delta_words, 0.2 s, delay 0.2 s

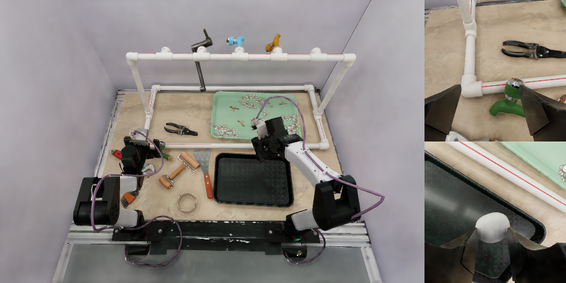R 201 896 465, -23 87 44, 89 0 47, 42. L -304 902 534, 8 25 97, 99 4 -9, 90. Camera 998, -2 86 51, 100 2 0

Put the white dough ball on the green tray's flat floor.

R left 5 up 4 away 63 tipnear 1 close 11 L right 0
